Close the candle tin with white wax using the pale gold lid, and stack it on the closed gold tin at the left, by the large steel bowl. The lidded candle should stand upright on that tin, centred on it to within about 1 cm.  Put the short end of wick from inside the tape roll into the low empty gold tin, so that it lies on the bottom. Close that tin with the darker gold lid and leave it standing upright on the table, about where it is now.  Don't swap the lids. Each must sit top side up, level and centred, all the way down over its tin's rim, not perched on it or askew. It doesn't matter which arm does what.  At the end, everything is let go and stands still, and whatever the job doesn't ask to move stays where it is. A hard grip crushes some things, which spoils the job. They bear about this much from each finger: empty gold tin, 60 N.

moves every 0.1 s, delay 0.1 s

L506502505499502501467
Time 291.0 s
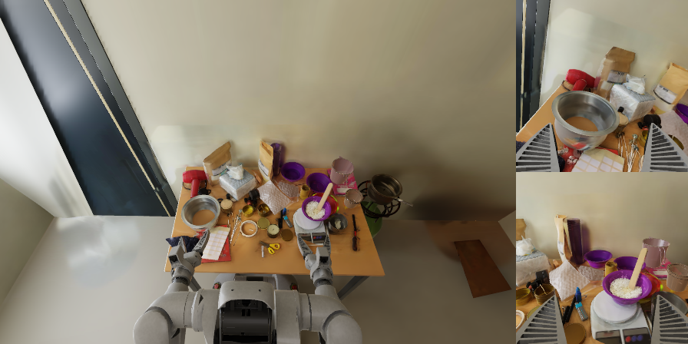C551 R558767372500539592600500499119e534724209 L427768371503537593594467510119e440725210

L511504511498504502467
L526507526494510506485e457552534
L538510537490516510500e443581569
L547506541489522512500
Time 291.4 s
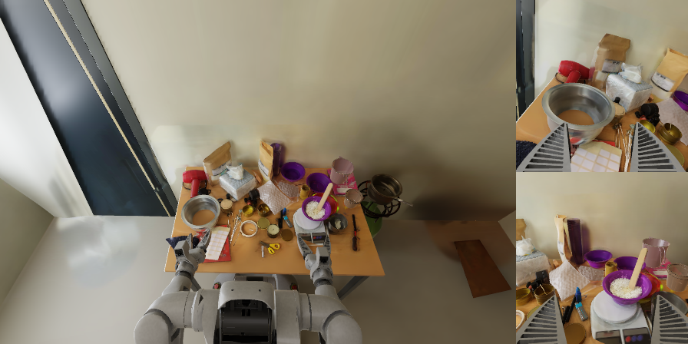C551 R558767372500539592600500499119e534724209 L436774378512548587597474501085e430738221

L546505541491524514500e422562617
L528498530492517510500e413526597
L529505526488520515500e389496624
L539511526483527519500e350433658
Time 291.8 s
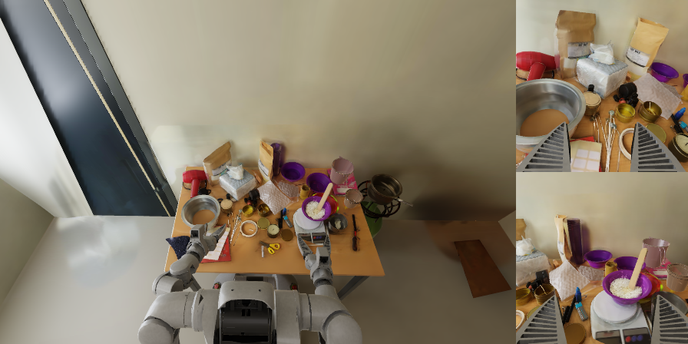C551 R558767372500539592600500499119e534724209 L451776387525556579597479484085e408754253

L546515526478534524500e342375695
L543522525473537530500e368340720
L523537522469535538500e413321729
L491548526468530546500e465319717
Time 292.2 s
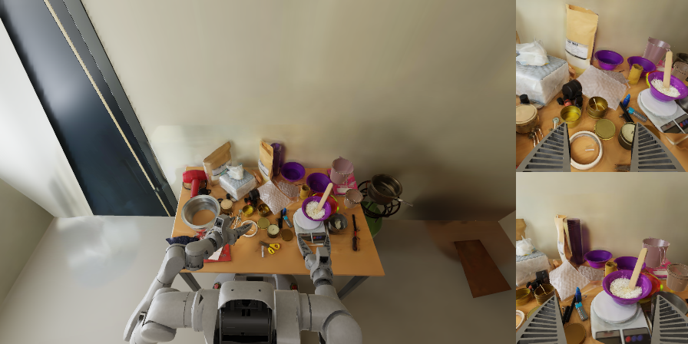C551 R558767372500539592600500499119e534724209 L490773387553560559582482445085e387745290

L475551533468526550500e510320700
L474548539470526551500e551331684
L483544545473525550500e585345664
L497537549478525548500e616359643
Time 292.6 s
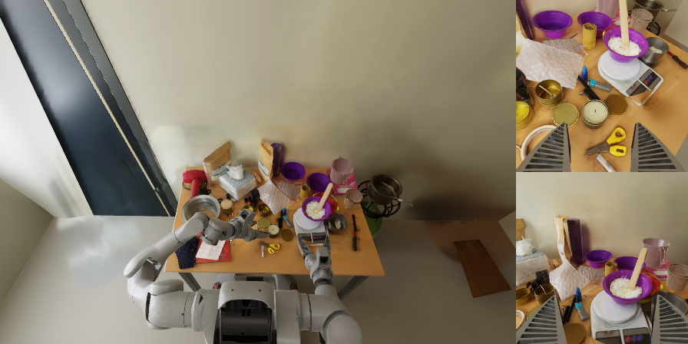C551 R558767372500539592600500499119e534724209 L504786383552581528566484426085e392722331

L504530550486519540500e616382610
L512522548494512531500e606408576
L508510542500506520500e575437541
L509499530504502507500e536469515
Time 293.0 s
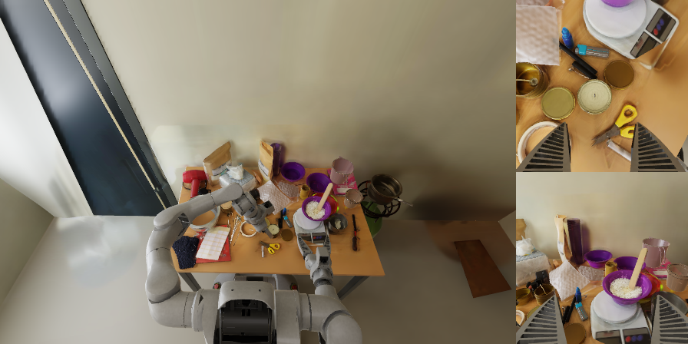C551 R558767372500539592600500499119e534724209 L509799395523597510556495417085e416700358

L506503510
L504505505
L502503503e503493501
L501502500e502492501
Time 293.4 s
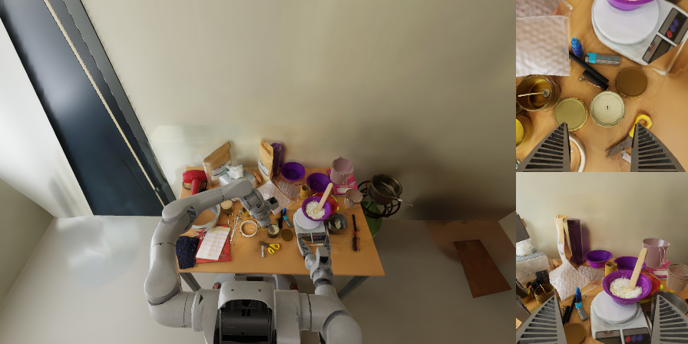C551 R558767372500539592600500499119e534724209 L509801396522597510556496417085e422695360

L502496504
L502498501
hold
hold
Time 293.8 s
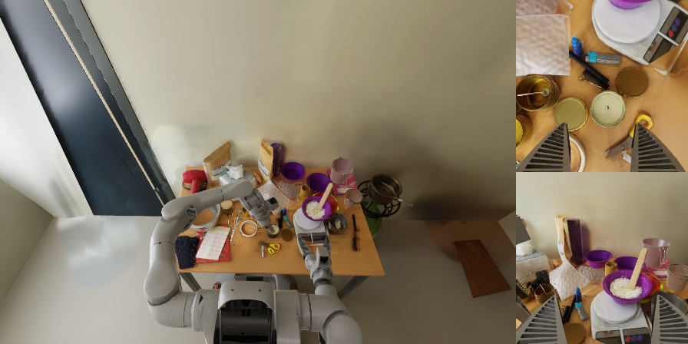C551 R558767372500539592600500499119e534724209 L510801397523597511556496417085e423693361

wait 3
L505504500
L509509500
L512517502
L514524502e520496503
L512529502e521496503
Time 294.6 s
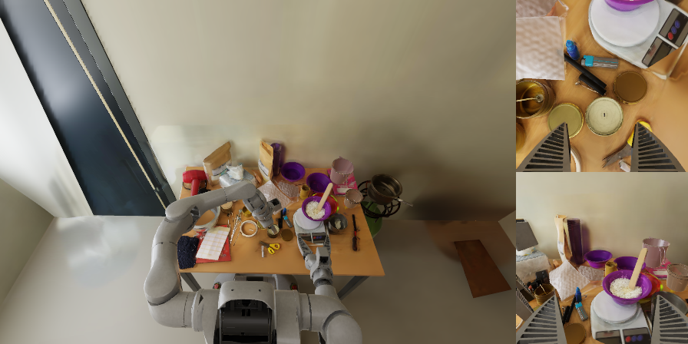C551 R558767372500539592600500499119e534724209 L514808395523597509556495417085e427695361

L511523511
L508522508
L505521503
L503514502
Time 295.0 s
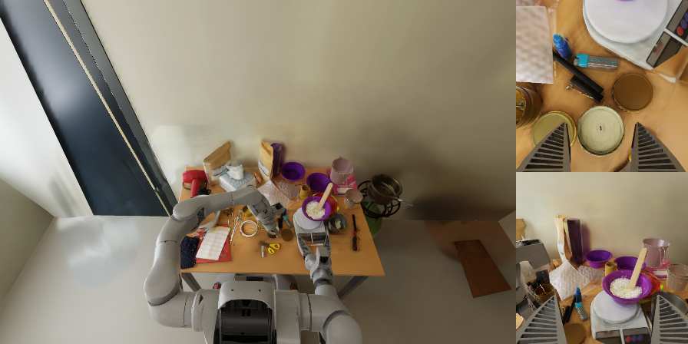C551 R558767372500539592600500499119e534724209 L518817398523597511556496417085e433695361

L501508501e507495501
L500504501500500500494e505494501
L502497505501499500494
L501498503500499500488
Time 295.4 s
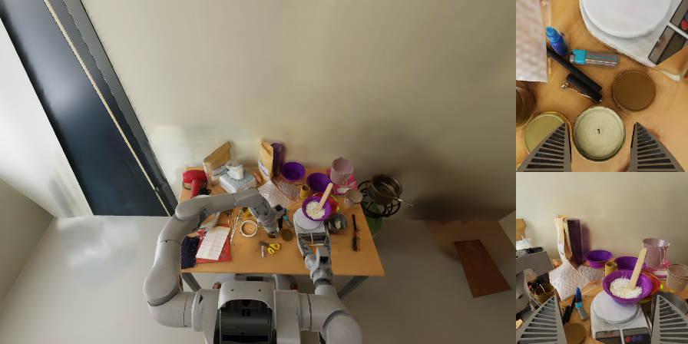C551 R558767372500539592600500499119e534724209 L518818398523597511556496417079e435695362

L500499502500500500488
L500499501500500500488
L499500502501500500488
L499500502501500500494
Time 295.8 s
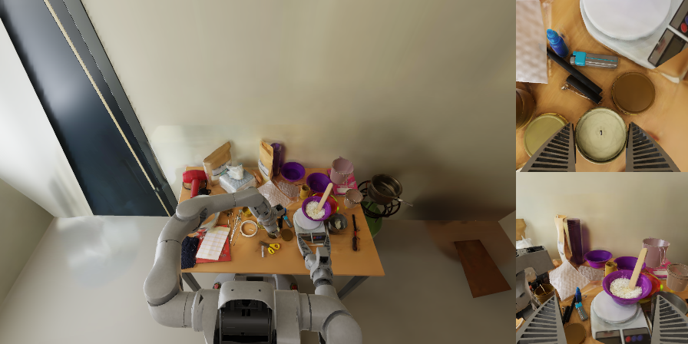C551 R558767372500539592600500499119e534724209 L518818398523597511556496417070e435695362

L499500501500500500494
L500500501500500500494
L500500500500500500504
hold
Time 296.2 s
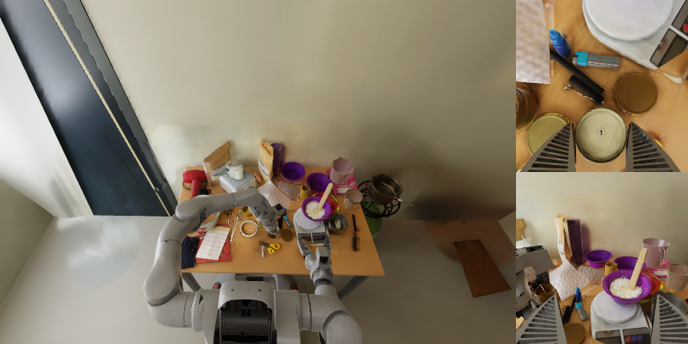C551 R558767372500539592600500499119e534724209 L518818399523597511556496418070e435694362

hold
L500492499
L500484499
L497474501
L494467503
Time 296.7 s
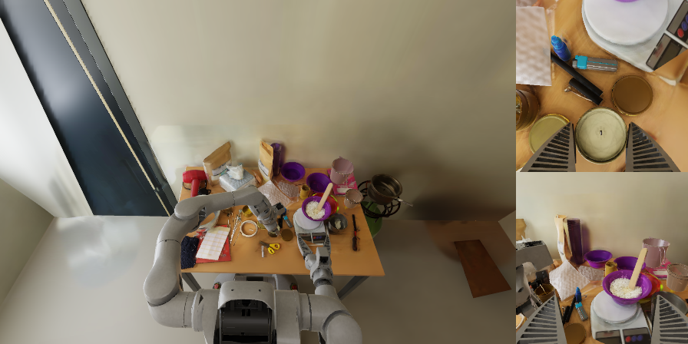C551 R558767372500539592600500499119e534724209 L518812398524597511556495418070e433692362

L487472507
L481480510500498501500e489477500
L465487517500495501500e479480498
L454487528501492499500
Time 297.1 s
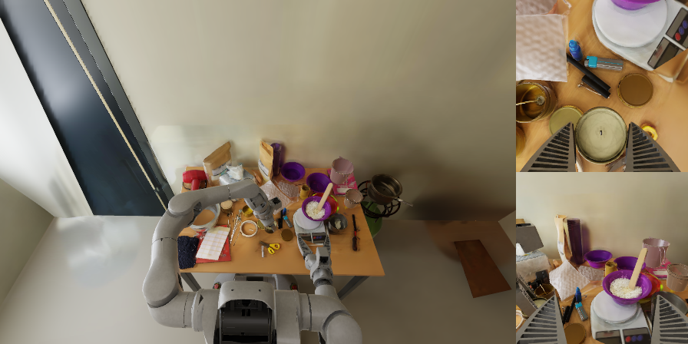C551 R558767372500539592600500499119e534724209 L510804402522597511558496419070e427686362

L443492532501489499500
L439494534500488500500
L439494534500488500500
L437494534500487500500
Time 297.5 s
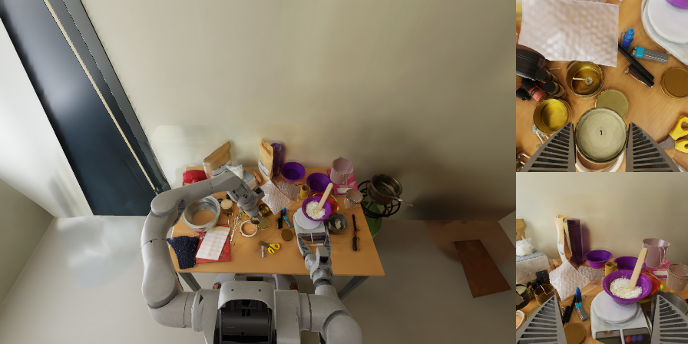C551 R558767372500539592600500499119e534724209 L488802415521597515570495429070e415682359

L437495532500488500500
L437495532500490501500
L447495526500494501500
L456496521
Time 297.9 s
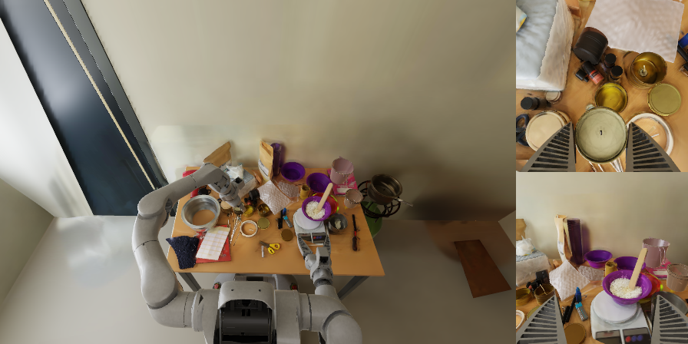C551 R558767372500539592600500499119e534724209 L465800427519597518579496438070e408680357

L473497512e498488498
L485498507e501488499
L498494507
L501496504
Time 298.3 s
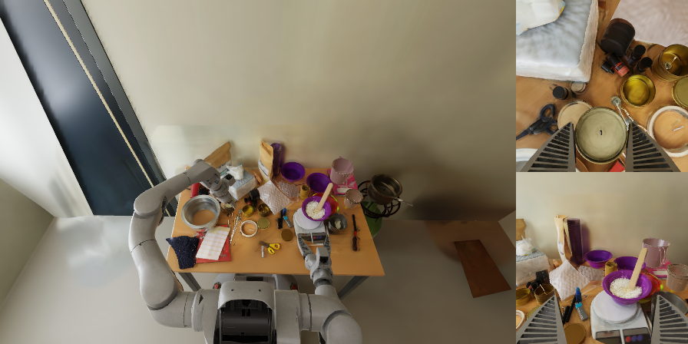C551 R558767372500539592600500499119e534724209 L458800431518597517579496439070e407677356

L500498502
hold
hold
hold
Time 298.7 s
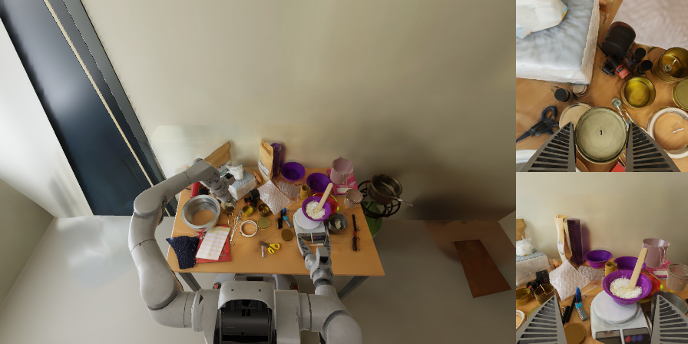C551 R558767372500539592600500499119e534724209 L458800431518597517579496439070e407677356

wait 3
L496501503
L492503507
L486504514
L483504517
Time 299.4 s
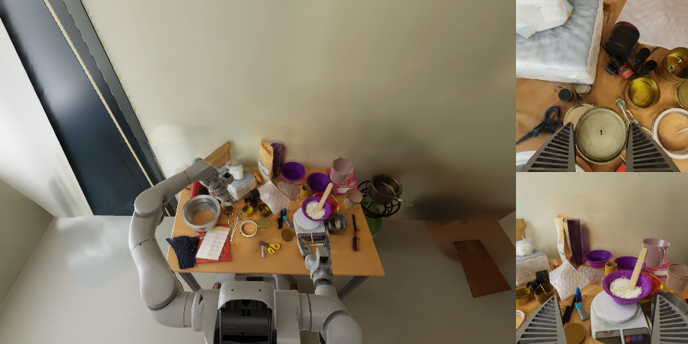C551 R558767372500539592600500499119e534724209 L455801434518597517579496439070e408677357

L487504514
L492504510
L496504505
L498504502
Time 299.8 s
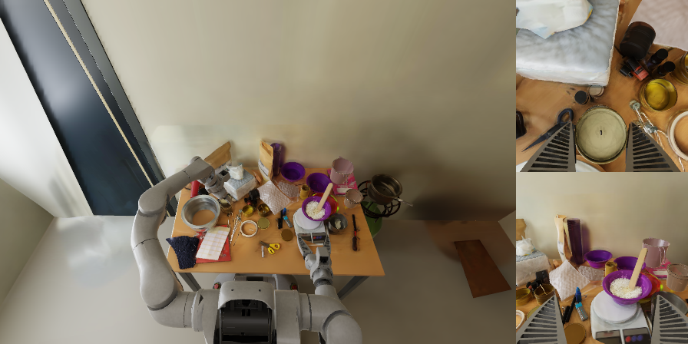C551 R558767372500539592600500499119e534724209 L451802438518597518579496439070e410677358

L499505499
L499506499
L499506499e503498501
L499506499e503498501
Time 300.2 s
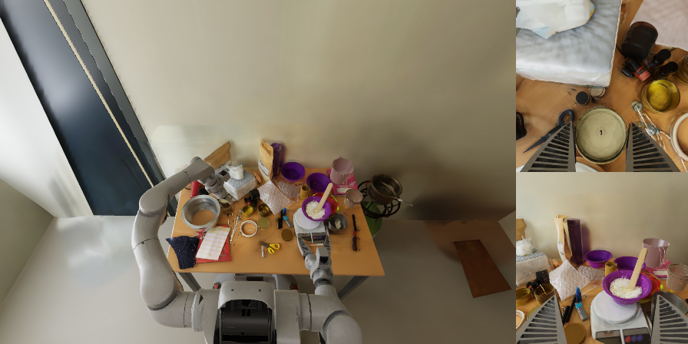C551 R558767372500539592600500499119e534724209 L450804438518597517579496439070e411677358

L502500501
L502501500
L501502499
L501503499
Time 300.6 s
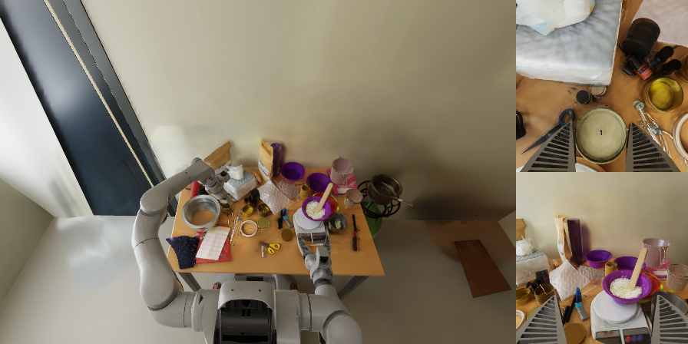C551 R558767372500539592600500499119e534724209 L450804439518597518579496439070e412677358

L500503499
L500502498
L500502498
L501502498
L501502498
L500502498
hold
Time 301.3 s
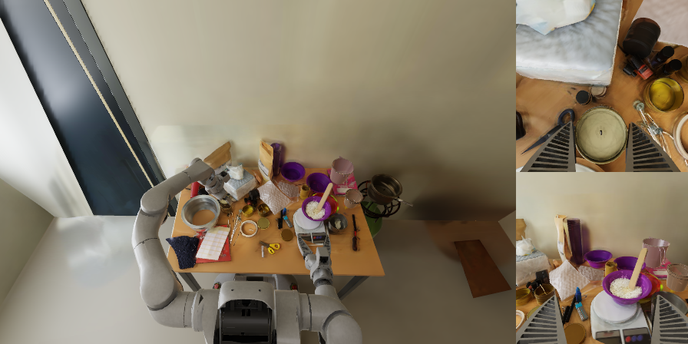C551 R558767372500539592600500499119e534724209 L450805438518597518579496439070e412678358

hold
hold
hold
hold
L500501500
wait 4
L500501500500500500514
L500501500500500500513
L500500500500500500508
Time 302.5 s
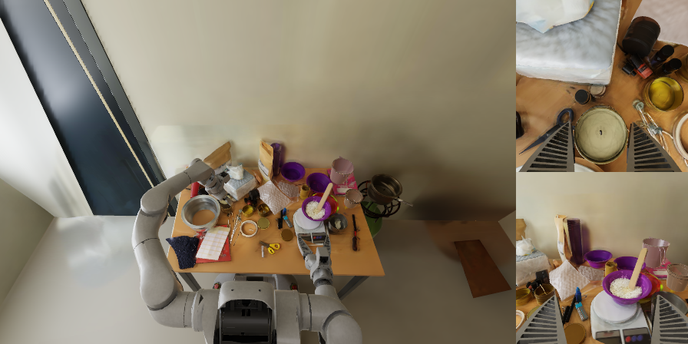C551 R558767372500539592600500499119e534724209 L451805438518597517579496439080e411678358

hold
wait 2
L499492499
L497484497
L497475494
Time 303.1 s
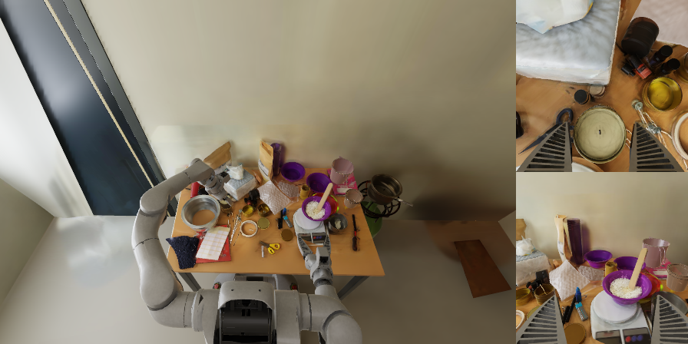C551 R558767372500539592600500499119e534724209 L451803437519597518579496439081e410676357

L498471491
L504477487500502501500
L509484484500504501500
L520492477499513503500
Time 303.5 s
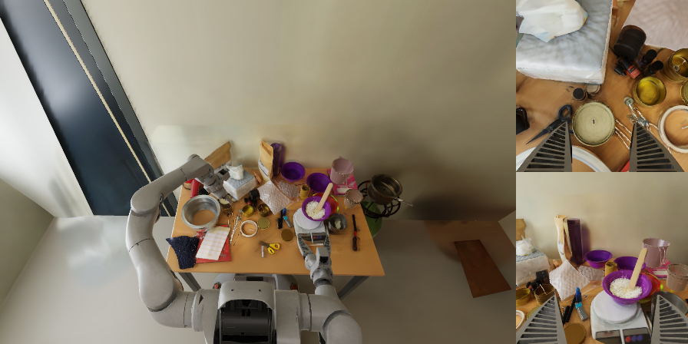C551 R558767372500539592600500499119e534724209 L454794431519597517576497435081e408671356

L527498472498522505500
L530503471498528507494
L531504475498531507494
L532508478498533506488
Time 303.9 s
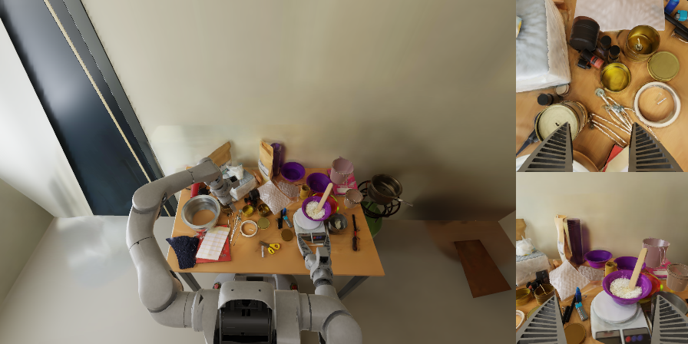C551 R558767372500539592600500499119e534724209 L462796421515599508550499413075e412668357

L531511480499533506488
L529516480499533507488
L528519480498533507488
L528522480498532507488
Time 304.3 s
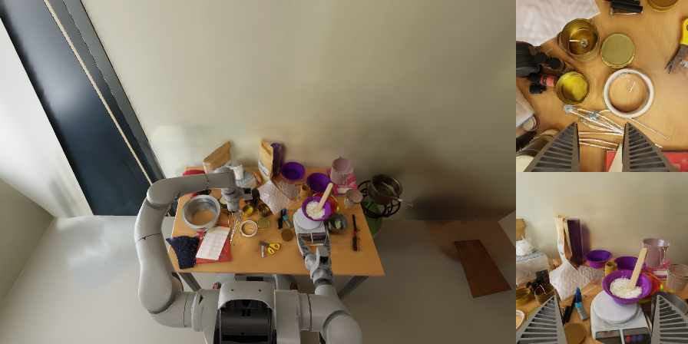C551 R558767372500539592600500499119e534724209 L473805412505600499500499400051e426668359

L528525480498531506488
L527525480498524505488
L524525480499516504488
L515517487499508502488e510514502
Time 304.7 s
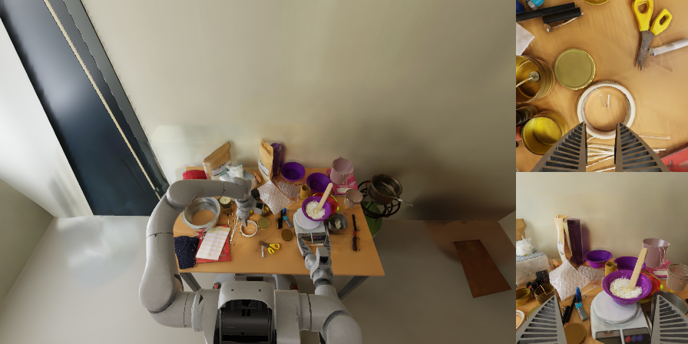C551 R558767372500539592600500499119e534724209 L482813405499600497472497404033e436671361

L507510493500503501488e501510502
L499505497500500500488
L497502499500500500490
L498500502500500501495
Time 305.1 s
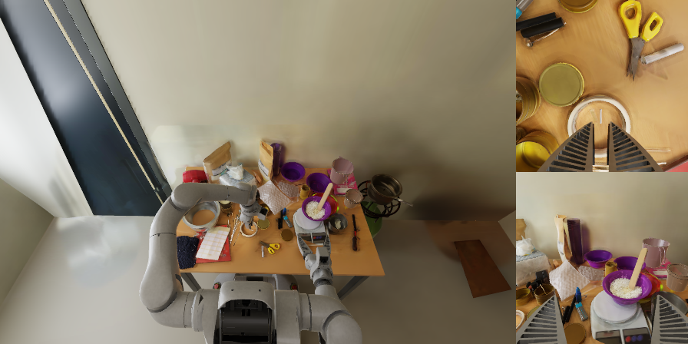C551 R558767372500539592600500499119e534724209 L484815403499600496470496405014e438674361

hold
hold
hold
hold
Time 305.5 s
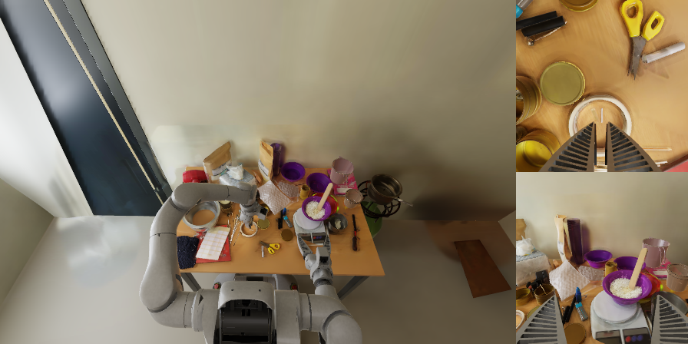C551 R558767372500539592600500499119e534724209 L484816404498600497469496405013e439674361

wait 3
L502506499
L503512498
L503518499
L503522499
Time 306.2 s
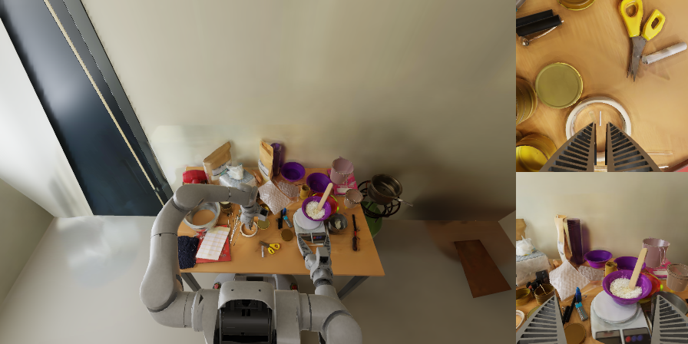C551 R558767372500539592600500499119e534724209 L485819403498600496470496405013e440677361

L502518499
L501512499
L500507501
L500505501
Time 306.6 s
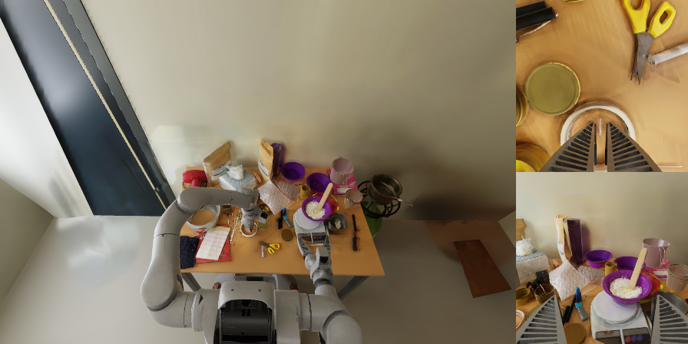C551 R558767372500539592600500499119e534724209 L485825403498600496470496405013e441681362

L501504501
L501504501
L500503501
L500503501
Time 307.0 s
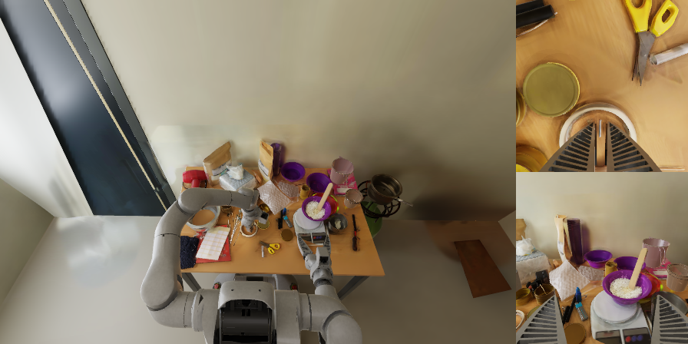C551 R558767372500539592600500499119e534724209 L485825403498600496470496405012e441681362

L500503500
L500502500
hold
L500502500
L500502500
L500502500
L500502500
L500502500
L500501500501501499495
L500501500501501499495
L499501499500500500495
L499499501
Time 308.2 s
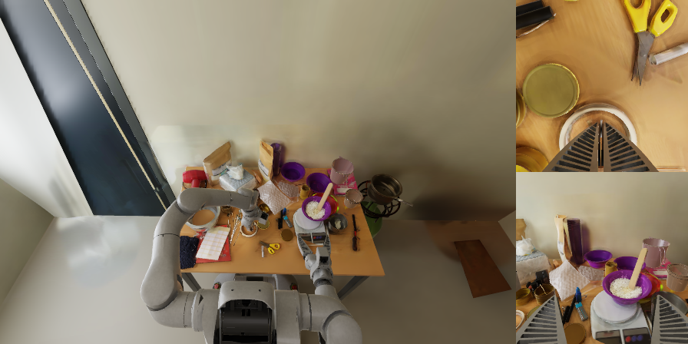C551 R558767372500539592600500499119e534724209 L485825403498600497469496405002e441681362

hold
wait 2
L500491500
L500483500
L499470501500497499500
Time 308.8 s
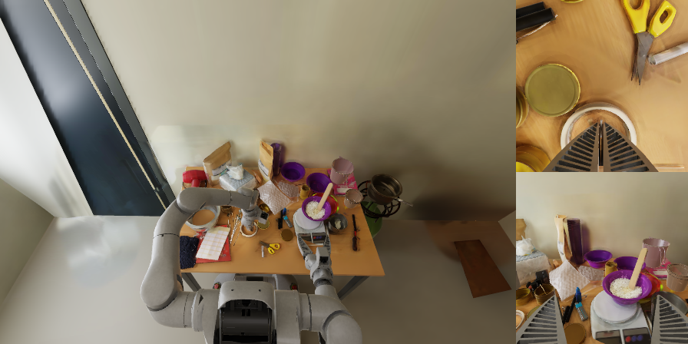C551 R558767372500539592600500499119e534724209 L485822403498600497469497405002e439678362

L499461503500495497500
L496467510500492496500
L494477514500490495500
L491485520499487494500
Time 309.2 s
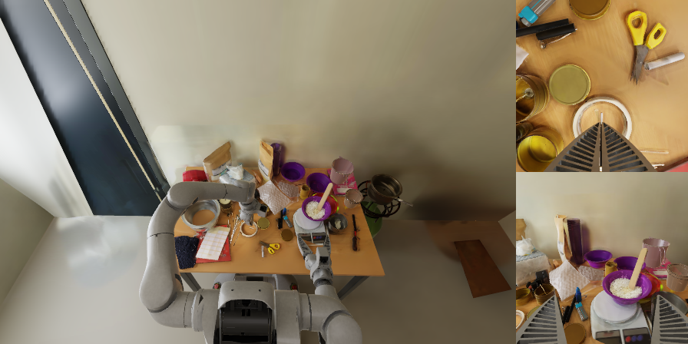C551 R558767372500539592600500499119e534724209 L485810405504600496478497403000e433672361

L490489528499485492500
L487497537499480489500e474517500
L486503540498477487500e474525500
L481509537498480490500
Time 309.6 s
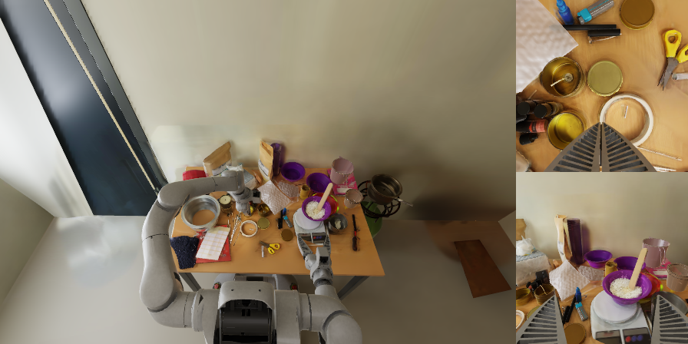C551 R558767372500539592600500499119e534724209 L481807420519598499504498400000e426675361

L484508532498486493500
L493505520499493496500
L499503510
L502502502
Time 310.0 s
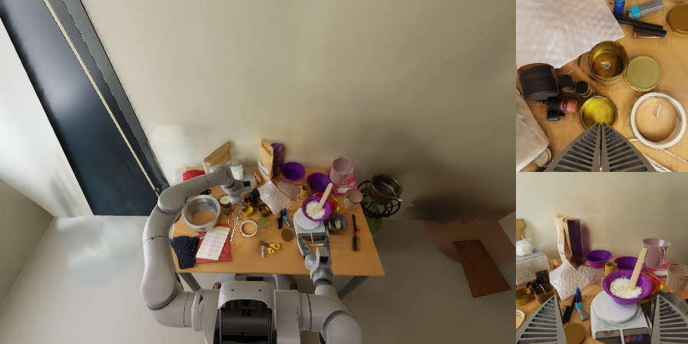C551 R558767372500539592600500499119e534724209 L477809430525597501516496401000e425681361

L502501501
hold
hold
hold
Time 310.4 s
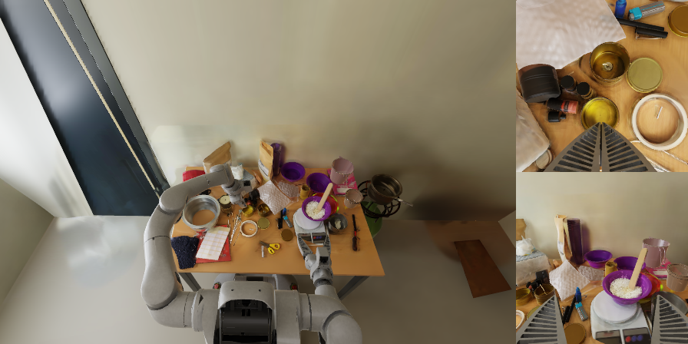C551 R558767372500539592600500499119e534724209 L477809430525597501516496401000e425681362

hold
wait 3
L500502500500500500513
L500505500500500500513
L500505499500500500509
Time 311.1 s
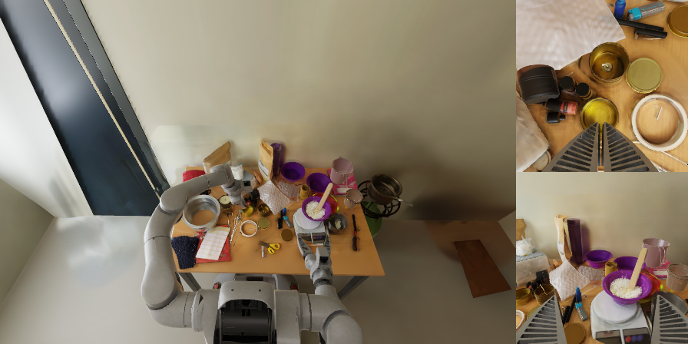C551 R558767372500539592600500499119e534724209 L478810430525597500516496401011e425682362

L500503499
L504503488500501501500
L507505476500503502500
L509502463500513508500
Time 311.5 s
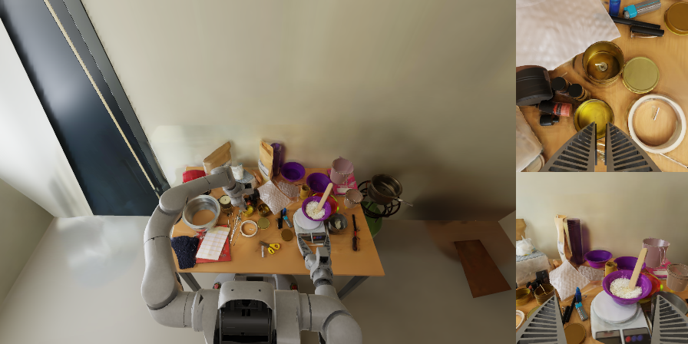C551 R558767372500539592600500499119e534724209 L480812425524597500513496401011e426681362

L510500456501522514500
L514497458501525515500
L513498461501524515500
L508500477501515509500e516495500
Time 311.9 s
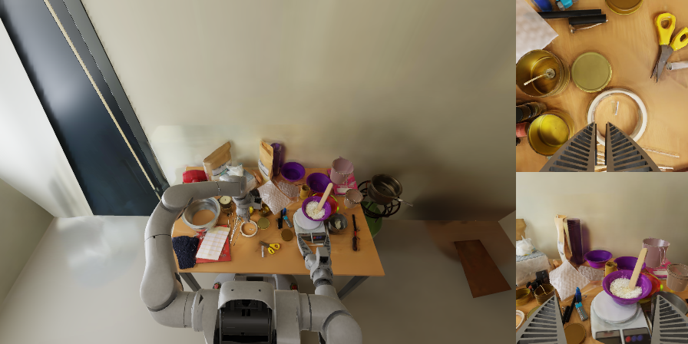C551 R558767372500539592600500499119e534724209 L484812407503600496480497402011e431676362

L505501489501507504500e505502500
L499504495
L498505496
L498505499500501502500
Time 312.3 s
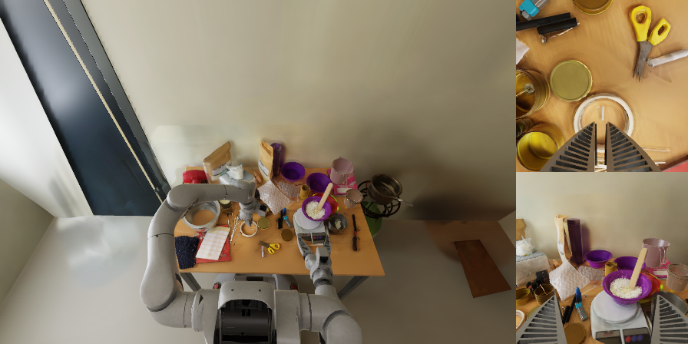C551 R558767372500539592600500499119e534724209 L484813405500600497476497403011e434676362

L499506500
L499504500
L498502499
L498501500
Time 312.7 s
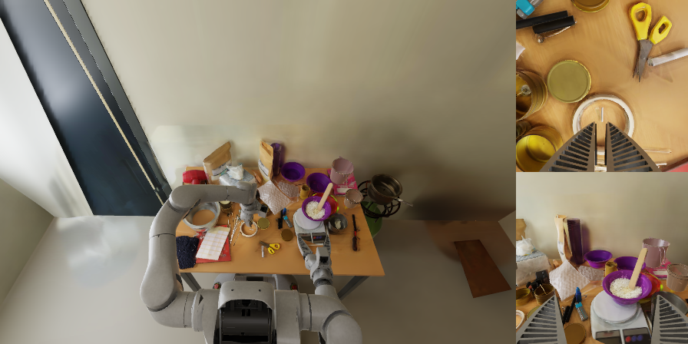C551 R558767372500539592600500499119e534724209 L485814405499600497475497403011e435677362

L498501500
L498501500
L498501500
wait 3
L501507499
L503513498
L504518498500501500500
L504521499
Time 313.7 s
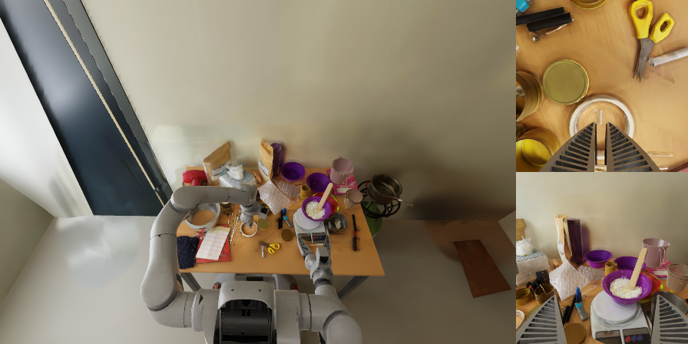C551 R558767372500539592600500499119e534724209 L485820404498600497475496403011e437680362

L503517499
L502512499
L502507500
L502505501
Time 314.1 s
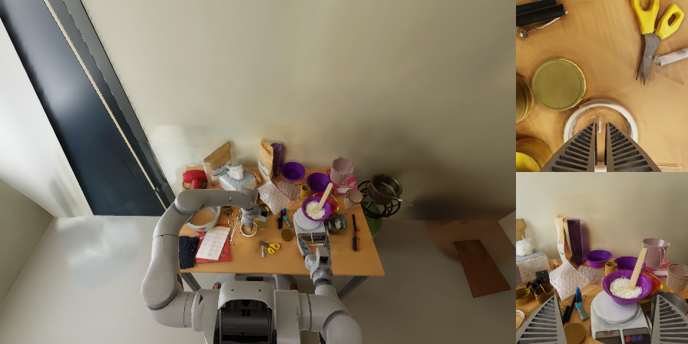C551 R558767372500539592600500499119e534724209 L485824404498600496474496403011e438683362

L502503501
L502503501
L502502501
L501502501
